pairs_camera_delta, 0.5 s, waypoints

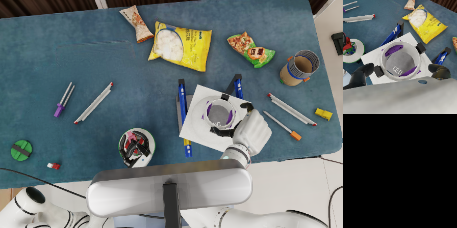R 156 13 796, -41 -31 86, 76 -63 14, 90, tips -2 78 138, -10 158 146, -18 69 92, -34 75 80, -50 77 69. L -134 65 934, -38 -85 37, 92 -37 9, 23, tips -2 98 117, 17 121 145, 21 69 88, 37 74 78, 53 78 69. Camera 1119, 0 -23 -97

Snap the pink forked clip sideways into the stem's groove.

R: position x=+0 y=+0 z=+0 grip=+5 thumb thumb_x=+0 thumb_y=+1 thumb_z=+0 index index_x=+0 index_y=-1 index_z=+0 | L: position x=-3 y=-7 z=-14 rotation rx=+0.4 ry=-0.1 rz=-0.4 grip=+7 thumb thumb_x=+0 thumb_y=+0 thumb_z=+0 index index_x=+0 index_y=+0 index_z=+0 middle middle_x=+0 middle_y=+0 middle_z=+0
